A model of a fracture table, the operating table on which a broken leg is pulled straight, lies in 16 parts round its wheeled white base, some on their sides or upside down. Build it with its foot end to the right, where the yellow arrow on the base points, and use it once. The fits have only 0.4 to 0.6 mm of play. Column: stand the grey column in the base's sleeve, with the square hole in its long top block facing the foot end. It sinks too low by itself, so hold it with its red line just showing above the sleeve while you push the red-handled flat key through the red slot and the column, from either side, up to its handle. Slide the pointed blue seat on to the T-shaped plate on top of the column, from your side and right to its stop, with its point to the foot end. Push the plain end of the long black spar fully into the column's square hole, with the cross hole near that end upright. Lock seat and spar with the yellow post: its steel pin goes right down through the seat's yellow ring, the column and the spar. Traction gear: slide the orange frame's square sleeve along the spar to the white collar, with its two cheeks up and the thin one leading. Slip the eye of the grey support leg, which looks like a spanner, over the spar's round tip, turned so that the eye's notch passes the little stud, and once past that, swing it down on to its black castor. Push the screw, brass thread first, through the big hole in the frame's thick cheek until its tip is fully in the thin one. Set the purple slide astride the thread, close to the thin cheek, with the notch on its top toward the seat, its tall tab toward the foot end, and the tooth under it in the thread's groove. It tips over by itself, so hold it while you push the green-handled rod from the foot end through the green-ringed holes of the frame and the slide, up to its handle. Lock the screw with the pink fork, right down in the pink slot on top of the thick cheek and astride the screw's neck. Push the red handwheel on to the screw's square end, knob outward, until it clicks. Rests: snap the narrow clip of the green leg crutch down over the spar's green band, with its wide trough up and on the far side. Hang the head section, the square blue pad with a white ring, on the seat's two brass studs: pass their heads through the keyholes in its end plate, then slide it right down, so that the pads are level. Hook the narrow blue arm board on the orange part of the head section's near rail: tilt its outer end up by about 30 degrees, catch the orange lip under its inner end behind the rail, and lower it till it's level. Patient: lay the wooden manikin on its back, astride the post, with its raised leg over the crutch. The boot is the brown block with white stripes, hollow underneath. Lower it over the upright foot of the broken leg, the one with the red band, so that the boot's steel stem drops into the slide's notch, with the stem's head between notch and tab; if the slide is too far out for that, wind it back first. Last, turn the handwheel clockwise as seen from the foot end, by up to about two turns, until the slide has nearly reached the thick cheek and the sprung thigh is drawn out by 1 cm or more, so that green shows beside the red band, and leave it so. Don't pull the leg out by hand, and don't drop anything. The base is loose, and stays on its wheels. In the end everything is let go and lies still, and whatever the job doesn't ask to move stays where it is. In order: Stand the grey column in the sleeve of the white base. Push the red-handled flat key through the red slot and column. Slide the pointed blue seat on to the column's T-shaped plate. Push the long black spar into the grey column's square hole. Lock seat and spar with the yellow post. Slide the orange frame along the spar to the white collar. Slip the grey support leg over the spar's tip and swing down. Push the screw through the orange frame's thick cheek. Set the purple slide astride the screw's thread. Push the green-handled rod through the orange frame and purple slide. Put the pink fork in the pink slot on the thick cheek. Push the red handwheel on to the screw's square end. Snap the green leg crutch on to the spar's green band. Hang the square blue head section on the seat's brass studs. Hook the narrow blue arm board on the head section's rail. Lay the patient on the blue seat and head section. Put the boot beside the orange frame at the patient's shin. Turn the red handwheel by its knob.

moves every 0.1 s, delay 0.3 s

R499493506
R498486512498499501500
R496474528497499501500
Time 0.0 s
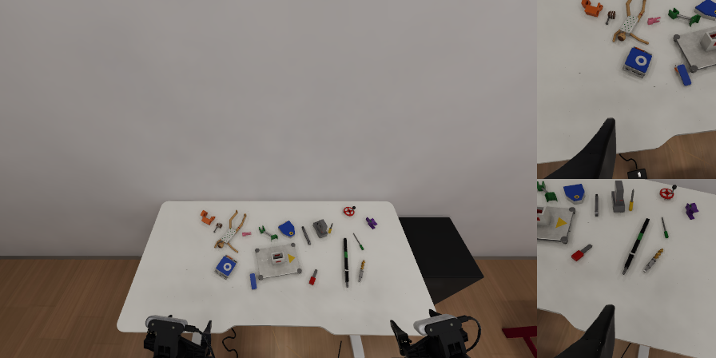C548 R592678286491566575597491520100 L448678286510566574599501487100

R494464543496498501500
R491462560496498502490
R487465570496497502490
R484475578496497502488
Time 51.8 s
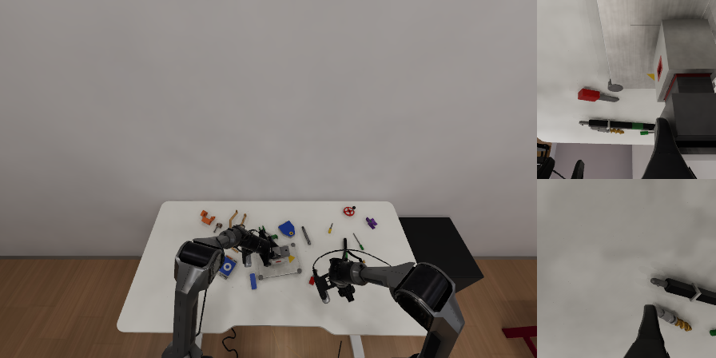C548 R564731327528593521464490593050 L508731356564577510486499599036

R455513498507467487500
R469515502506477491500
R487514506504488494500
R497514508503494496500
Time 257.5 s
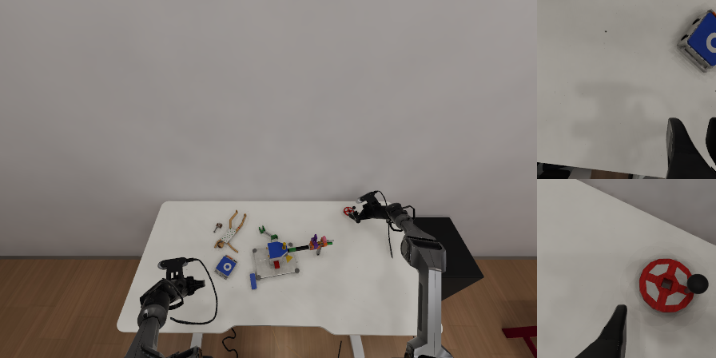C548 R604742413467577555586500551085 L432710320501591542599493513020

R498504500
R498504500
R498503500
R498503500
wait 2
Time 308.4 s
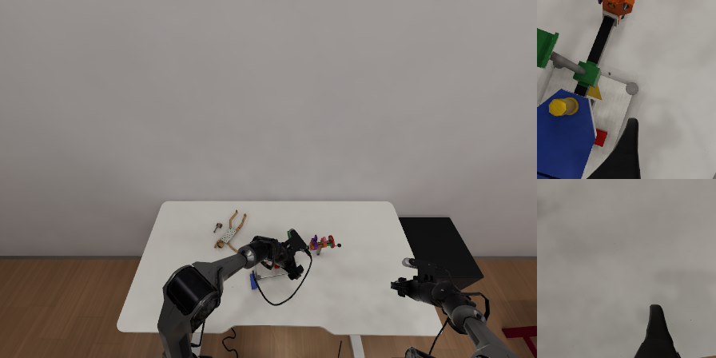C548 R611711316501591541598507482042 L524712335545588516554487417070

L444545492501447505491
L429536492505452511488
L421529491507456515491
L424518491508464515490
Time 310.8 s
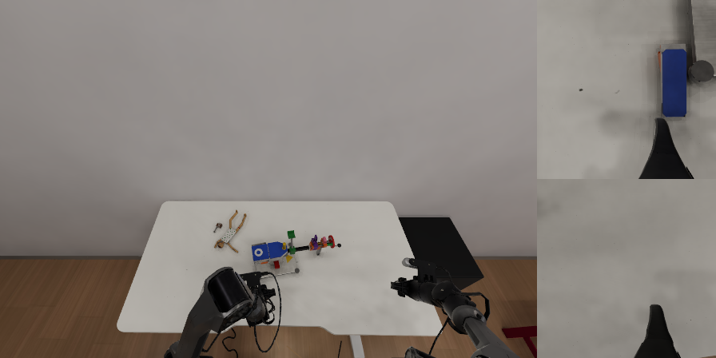C548 R611711316501591541598507482042 L485743326491583555599500517038

L498515511
L498520514
L499521516
L500517513
L500513510
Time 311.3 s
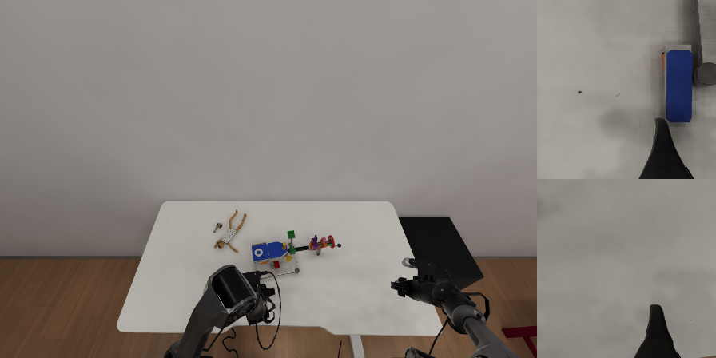C548 R611711316501591541598507482042 L484746328490583554598500518038

L501508506
L501505504
L501503502
hold
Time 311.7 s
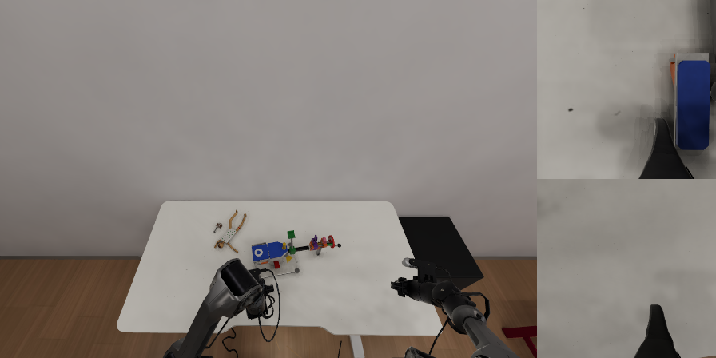C548 R611711316501591541598507482042 L483752332490583554598500518038

L501500501500500500494
L501500501500500500494
L500500500500500500491
L500500500500501500494
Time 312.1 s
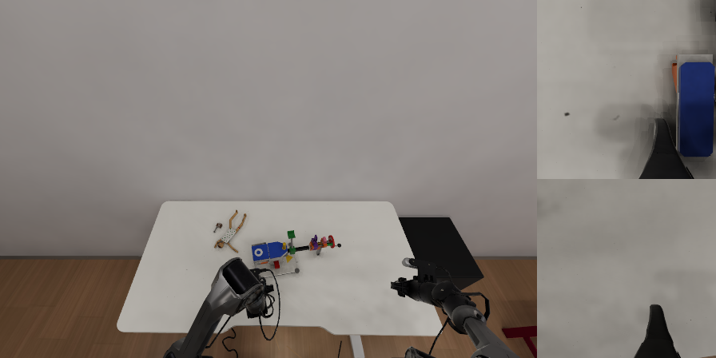C548 R611711316501591541598507482042 L483753333490583554598500518037

L500500500500501500471
L499501500500500500473
L499501499500500500480
L499501499500500500480
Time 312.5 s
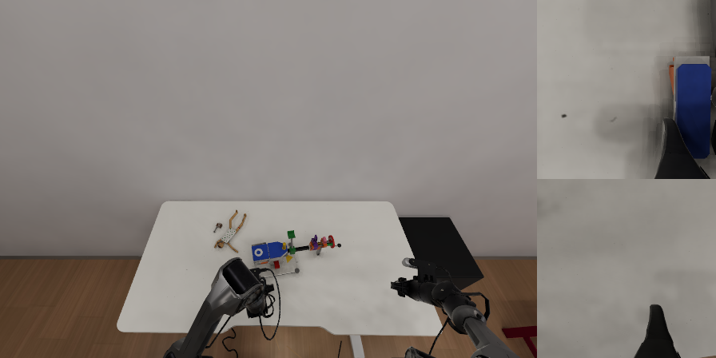C548 R611711316501591541598507482042 L484753333490583555598500518024

L499501499500500500480
hold
hold
L500490499
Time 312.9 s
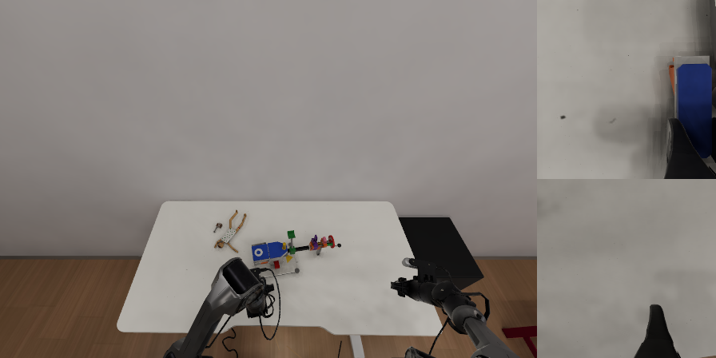C548 R611711316501591541598507482042 L484753333491583555598499518021

L501480499
L503471500499500499490
L505468499499500497490
L524471500496502488490
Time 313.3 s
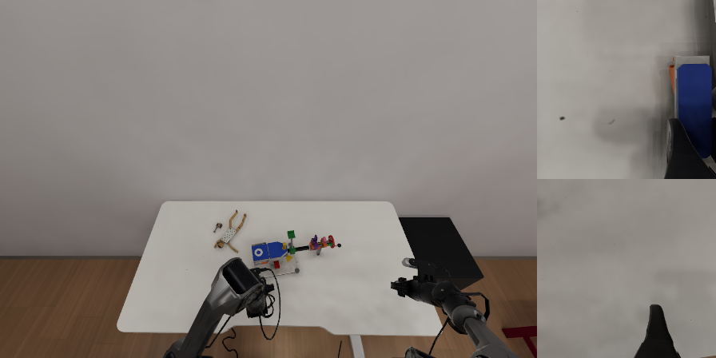C548 R611711316501591541598507482042 L484752333491583556598499518021

L542474502493504480490
L563472502489507472490
L578467503487510467490
L580461500482513468490
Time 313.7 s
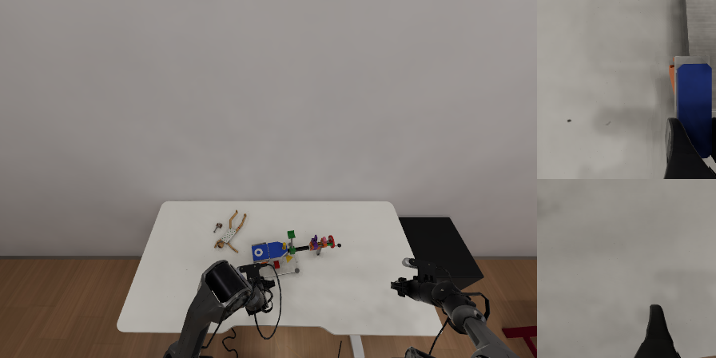C548 R611711316501591541598507482042 L486743334495584554598494517021

L575458495479516471490
L557456491477518480490
L539455488476517488490
L510457489476514500490
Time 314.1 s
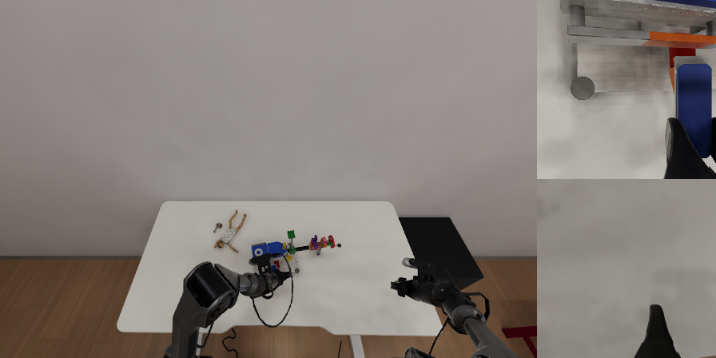C548 R611711316501591541598507482042 L509735334528588539593465513021

L489459490477513508490
L466464495479507517490
L451469499480504523490
L446476502483499526490
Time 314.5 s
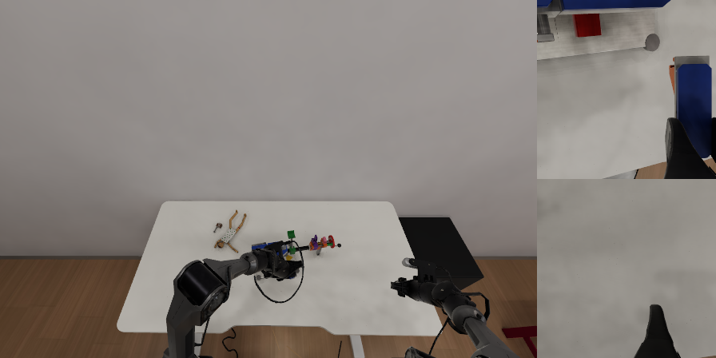C548 R611711316501591541598507482042 L520723332542590509590457509021

L446482503486497526490
L459493501490496520490
L471500500493497514490
L485505499496499507490
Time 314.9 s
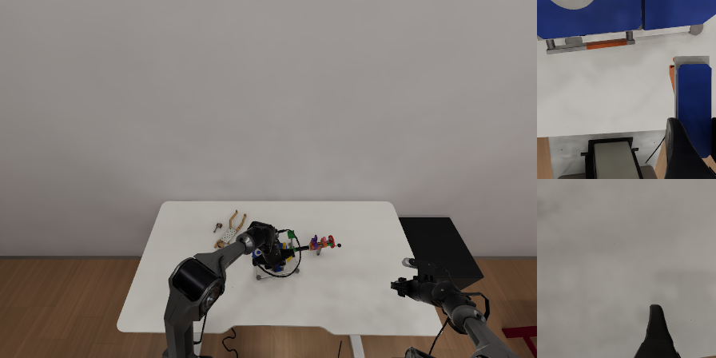C548 R611711316501591541598507482042 L506714334520597489597481513021

L494508499497500503490
L499507498
L500505498
L501502499
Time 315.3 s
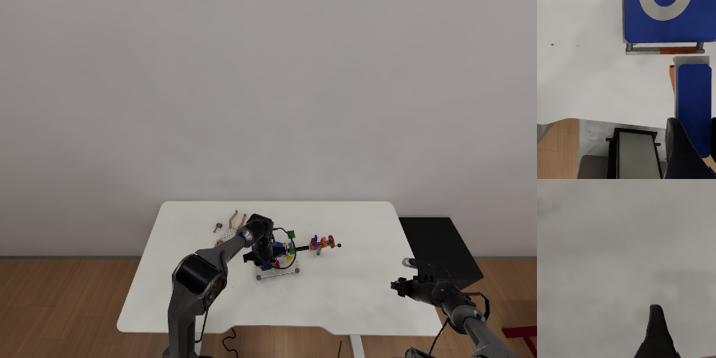C548 R611711316501591541598507482042 L497715335506598483599497517021

hold
hold
L501498499
L501498499
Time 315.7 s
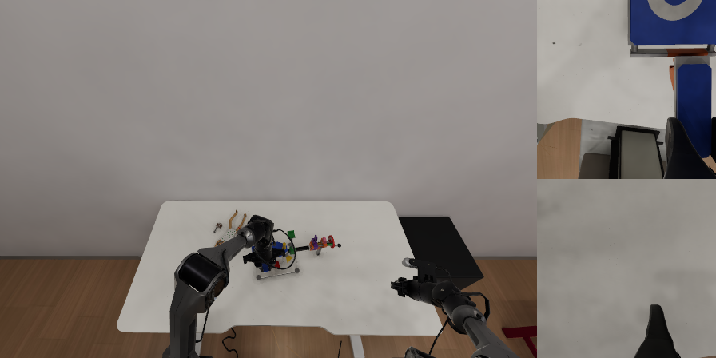C548 R611711316501591541598507482042 L496717335505598482599498517021

L501498499
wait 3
L500500502501500500490
L499501504502501499490
L499503504
L499505503
L499506501
L499507500
L499506500
L499504500
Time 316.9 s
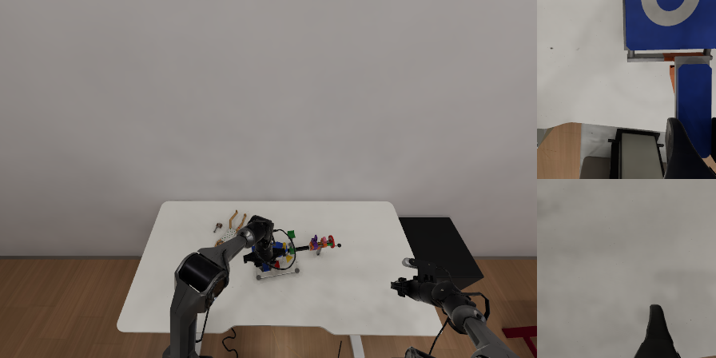C548 R611711316501591541598507482042 L497718335505598483599497516021

L499503499
L499503499
L499503499
L499502499
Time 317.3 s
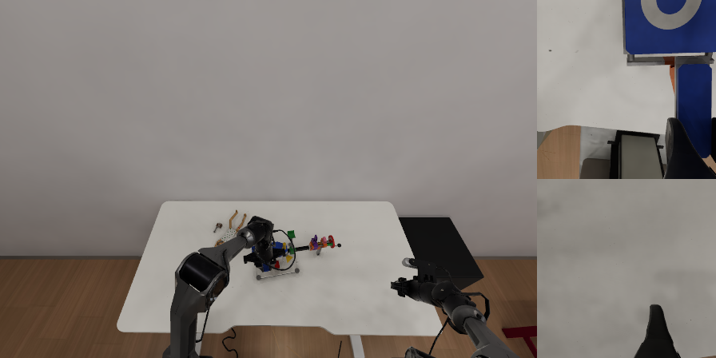C548 R611711316501591541598507482042 L497719335506598483599497516021

hold
hold
hold
hold
L500501500502499500490
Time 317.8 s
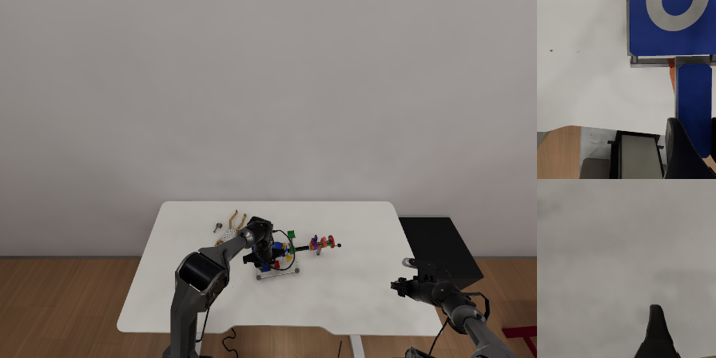C548 R611711316501591541598507482042 L496719335505598483599497516021

L500501499504499501490
L500501499506499501490
L501500498507499501490
L501500499507500502490
L501499499508499502490
L501499499508499501490
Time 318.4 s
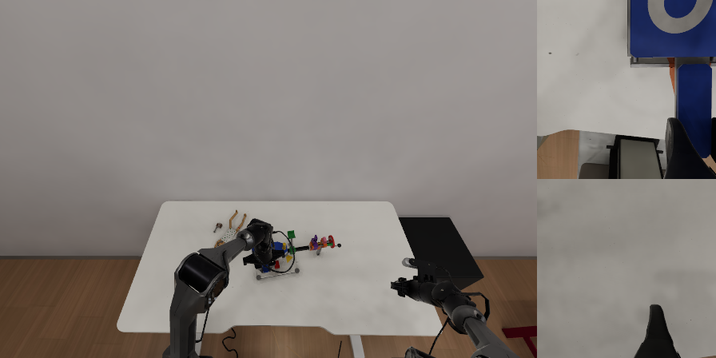C548 R611711316501591541598507482042 L496720335506599486599497516021

L501499499508499501490
L501499499507499501490
L501499499507500502490
L501499499507500502490
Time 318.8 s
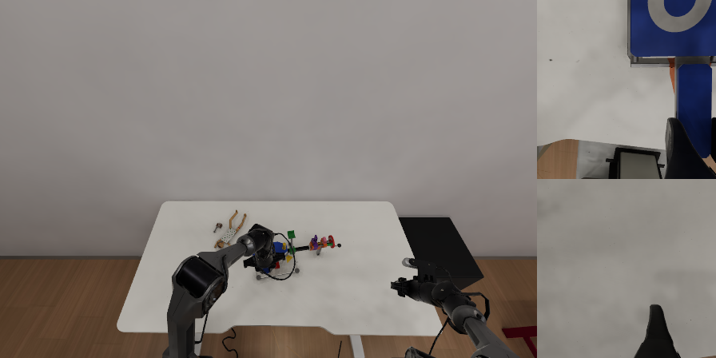C548 R611711316501591541598507482042 L496721335504600494599497517021

L501499499507500501490
L501499499506499501490
L501499499506499501490
L501498499506499501490
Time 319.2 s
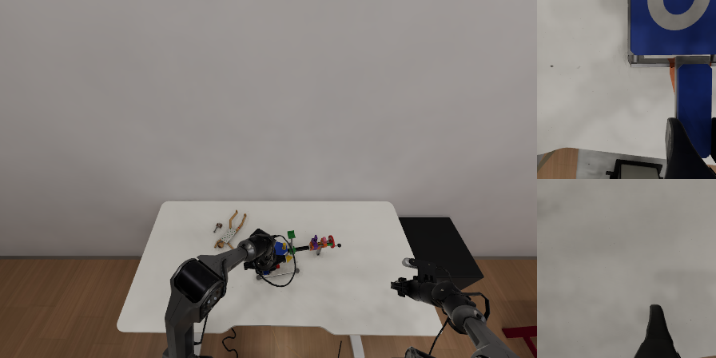C548 R611711316501591541598507482042 L496722334503600501599497516021

L500498499505500501490
L500497500503500500490
L501497500
L501496500
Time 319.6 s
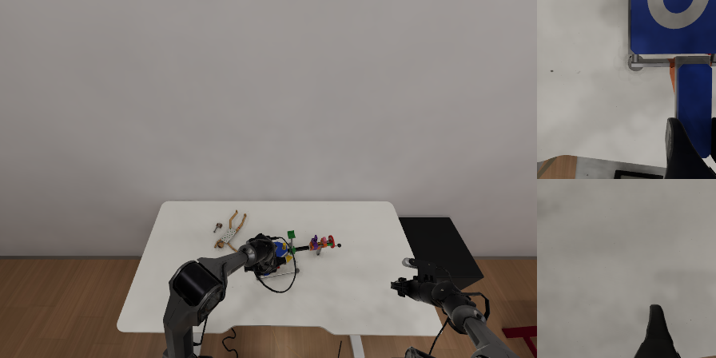C548 R611711316501591541598507482042 L496723334502600507599497516021

L501496500
L501497500
L501498500
hold
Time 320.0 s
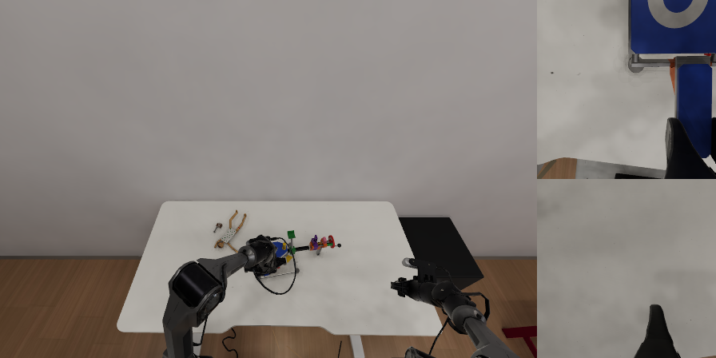C548 R611711316501591541598507482042 L496723334501600508599497516021

hold
hold
hold
hold
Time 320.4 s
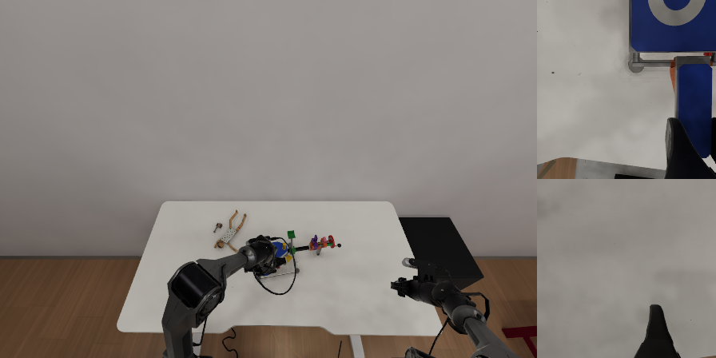C548 R611711316501591541598507482042 L496722334501600508599497517021

L500501499504500501508
L500503499507500501500
L500504499509499501500
L500505500509499501500
L500505500508499501500
L500504500508499502500
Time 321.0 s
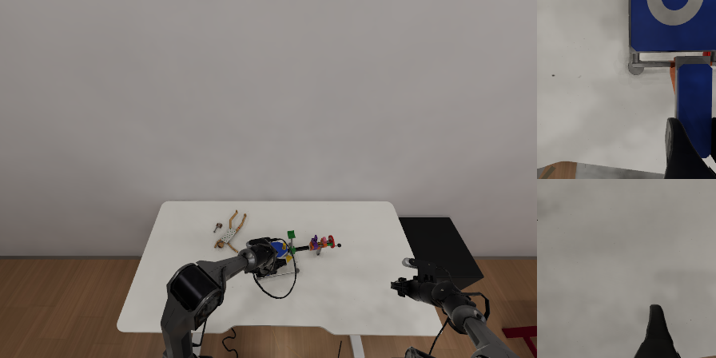C548 R611711316501591541598507482042 L496722334501599513599497516021

L500504500508500502500
L500504500508500501500
L500504501508500501500
L500504501508499501500
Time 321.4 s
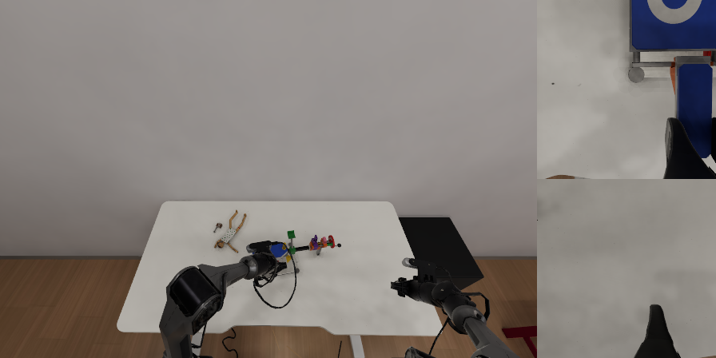C548 R611711316501591541598507482042 L496724333499597523599497516021

L500504501507499501500
L500504501507499501500
L500504501507499501500
L500504501506500501500
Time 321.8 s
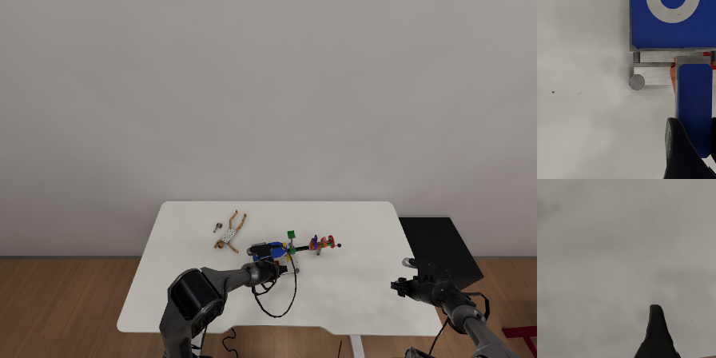C548 R611711316501591541598507482042 L496725333497595531599497516021

L500504501505500501500
L500503501503500501500
L500503501
L500503501502500501500
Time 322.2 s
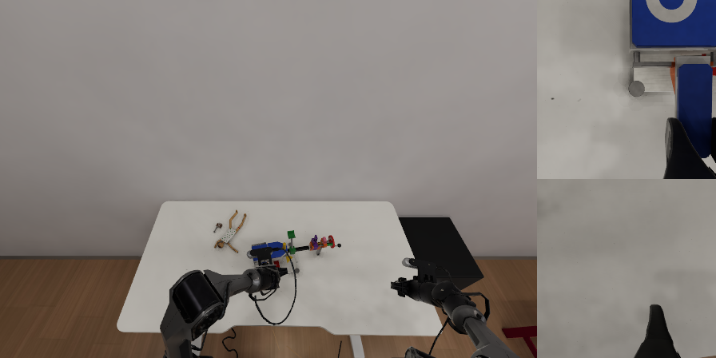C548 R611711316501591541598507482042 L496725333496592539599497516021

L500504501
L500503501
L500502500
hold
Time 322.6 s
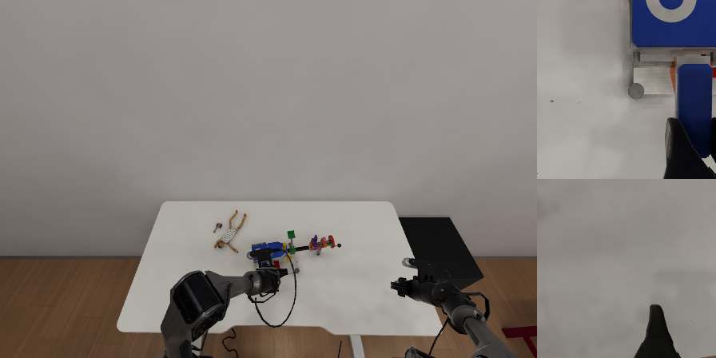C548 R611711316501591541598507482042 L496725334496591541599497517021

hold
L500501500500500500516
L500501500500500500516
L500501499500500500510
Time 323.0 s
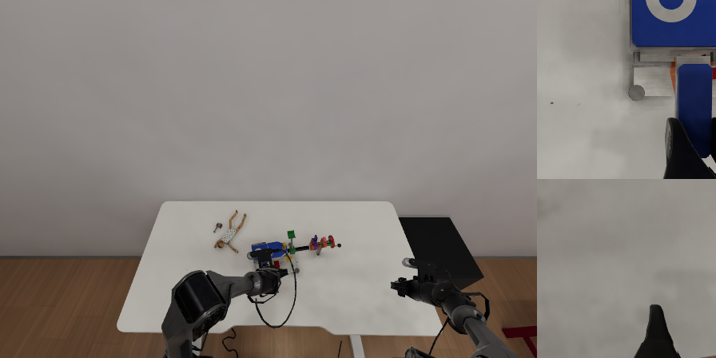C548 R611711316501591541598507482042 L496726334496591542599497517021

L499500499
hold
hold
hold
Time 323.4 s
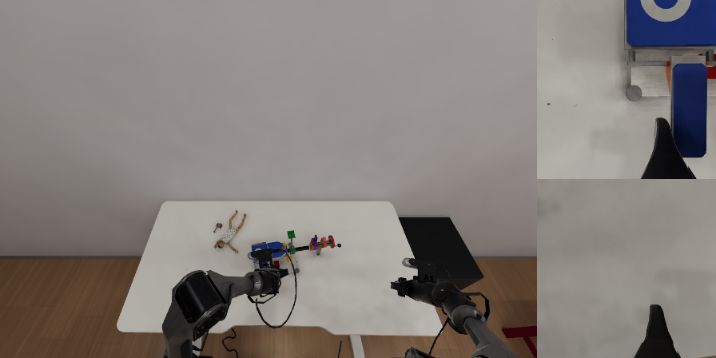C548 R611711316501591541598507482042 L497726334497591542599496516036

L500490496
L501481492
L501473490
L500470490
L495464506500502500500
L491458521501504500500
L483461540499509503509
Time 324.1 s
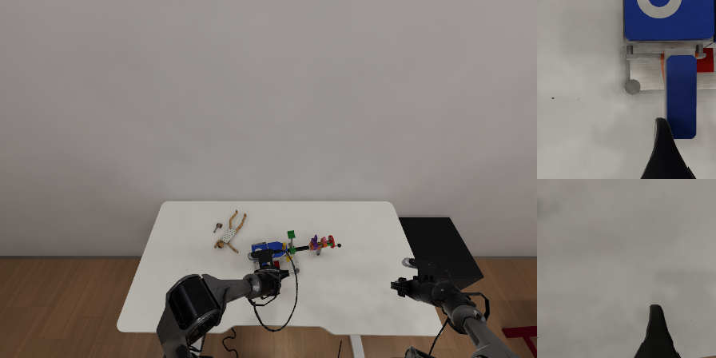C548 R611711316501591541598507482042 L497721331496591542599497515037

L474466553497512506509
L467482560493516509510
L464496561490518510506
L460510559488520509508
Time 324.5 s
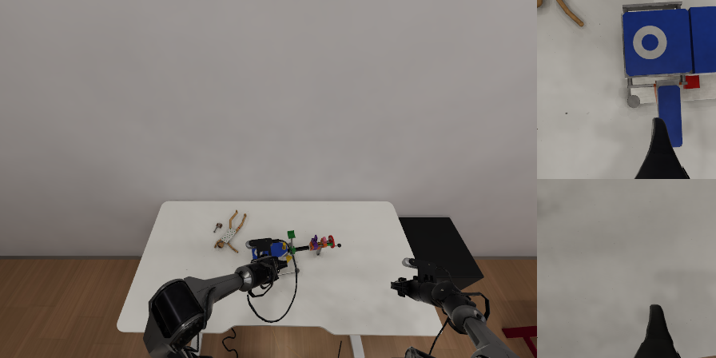C548 R611711316501591541598507482042 L495710339498591542600498509042

L457516558487522507506
L452520557489523503508
L449523556490524501506
L448531551492524499508
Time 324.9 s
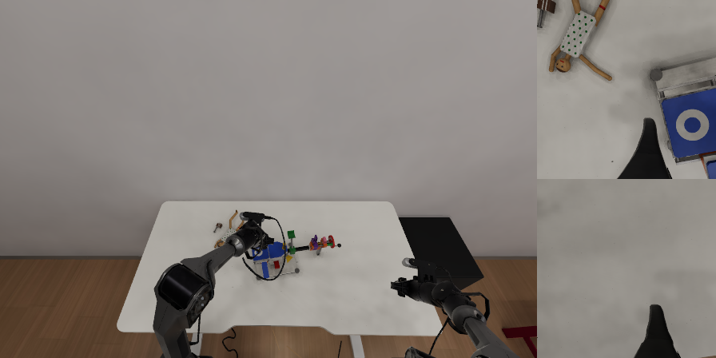C548 R611711316501591541598507482042 L483709360495594533599509489053

L450538547493523497506
L456541537494520496507
L462542530495517496505
L474535521497512496500
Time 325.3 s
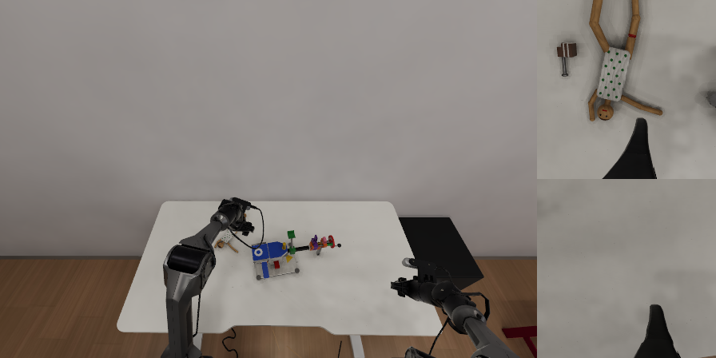C548 R611711316501591541598507482042 L466720378500598522593508464063

L485529515499508497500
L495519510500504497500
L500513507
L501506507
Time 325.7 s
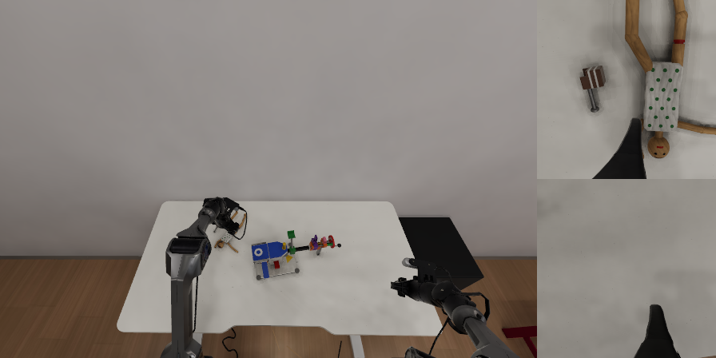C548 R611711316501591541598507482042 L453735387506599515585503448068

L501503508503499499500
L500499508503499499500
L500497508503499499500
L500496507503499499500
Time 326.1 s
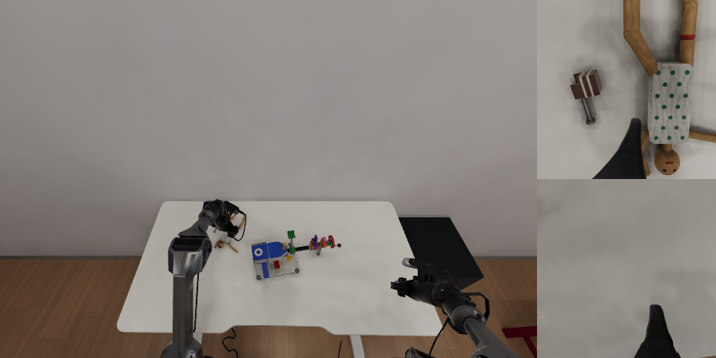C548 R611711316501591541598507482042 L453741387508599512584500445068

L500496507503499499500
L500496507
L500496506
L500496505
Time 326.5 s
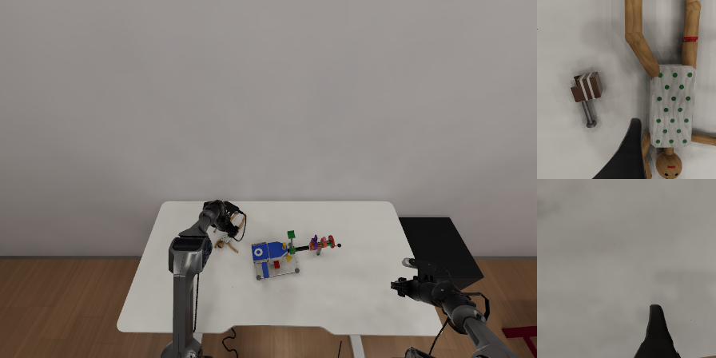C548 R611711316501591541598507482042 L453741387508599513584501446068

L500497504
L500498503
L499498502
hold
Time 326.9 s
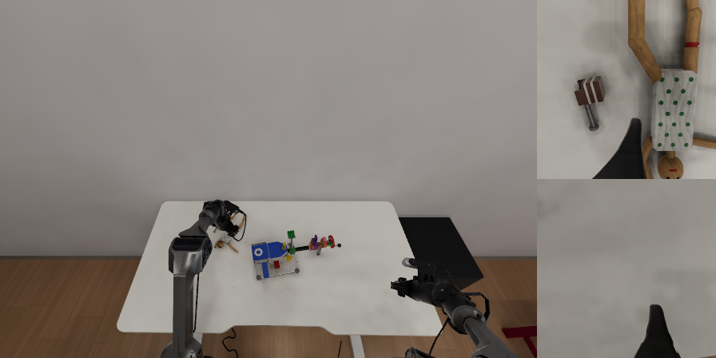C548 R611711316501591541598507482042 L453741388508599515584501446068

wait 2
L501509502
L501518503
L502525504499500499496
L502529504
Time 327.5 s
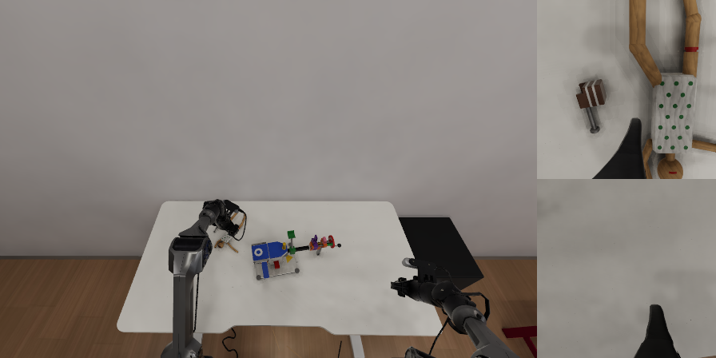C548 R611711316501591541598507482042 L454741389509598515584501446068

L502523503499501500493
L501518503500501500494
L501511502500501500494
L500508501
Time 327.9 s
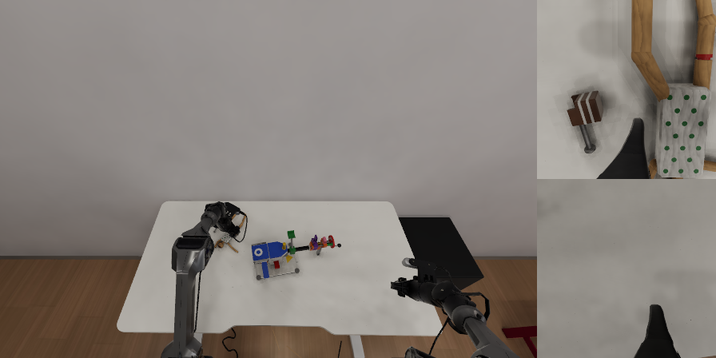C548 R611711316501591541598507482042 L454748390509598515585500447064

L500505500500500500491
L500503500500500500492
L500503500500500500490
L500503499500500500493
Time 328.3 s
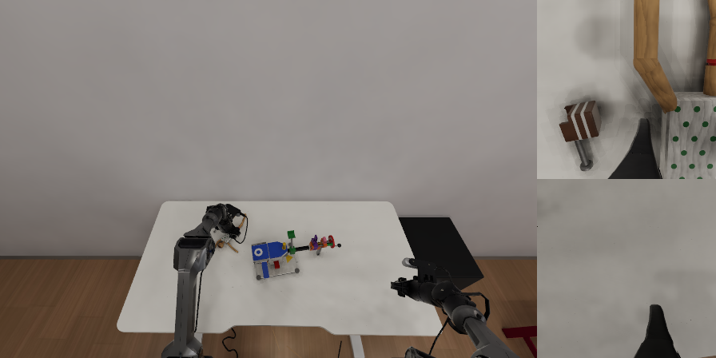C548 R611711316501591541598507482042 L454751391509598515584500446056

L500503499500500500491
L500502499499501500494
L500503498499501500460
L500502498499501500460
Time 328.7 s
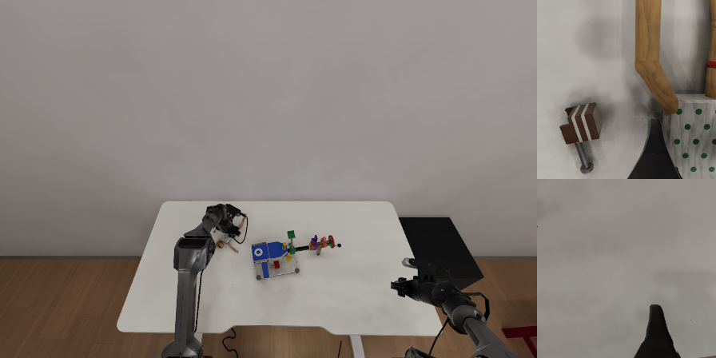C548 R611711316501591541598507482042 L454751391509598516584500446044

L500501498499500500466
L500501498499500500466
L500501498499500500466
L500501498
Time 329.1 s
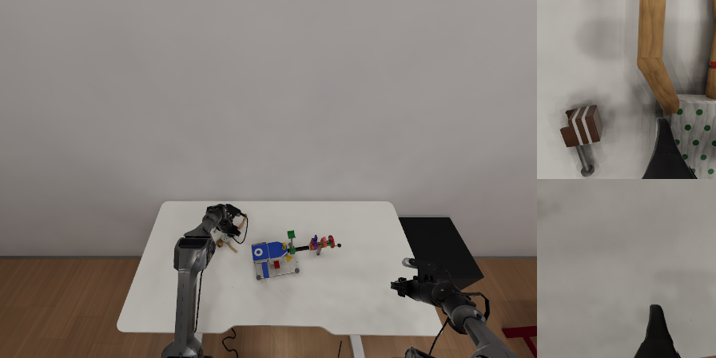C548 R611711316501591541598507482042 L454752391510598516584501446036

L500501498
hold
L500488499
L500476499
L508453497501503500490
L515432498504505500490
L529419495507511500490
L543417489509515500490
L555425479507521500490
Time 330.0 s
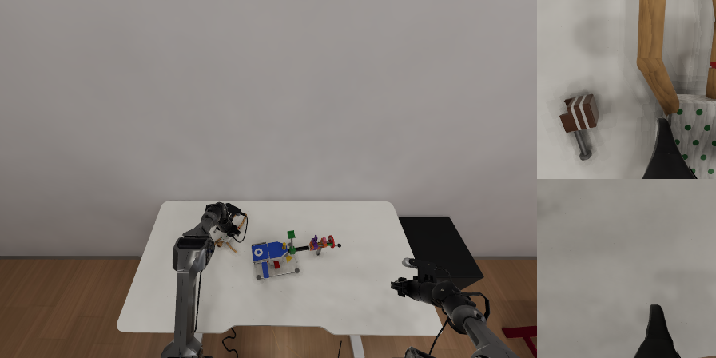C548 R611711316501591541598507482042 L455746390510599514584499445036

L562433472506524500490
L565441465505527500490
L566447460504528500490
L566452454503530500490
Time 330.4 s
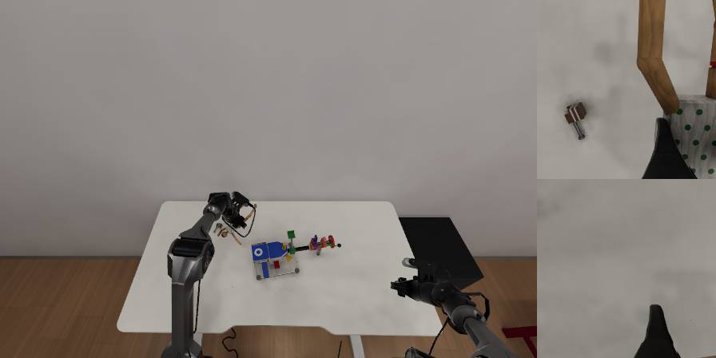C548 R611711316501591541598507482042 L468721386514597519574503433036

L565455449502530500490
L558476448497529501490
L552496449494527502490
L536511460493520503490
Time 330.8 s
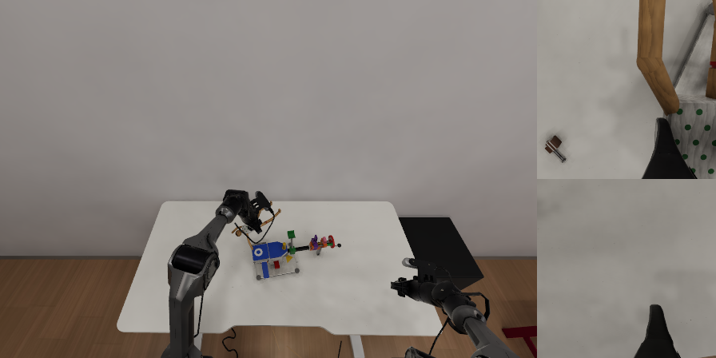C548 R611711316501591541598507482042 L489706373519597516549505413036

L525518471494514502490
L513519485497508501490
L506517493499504501490
L504512498
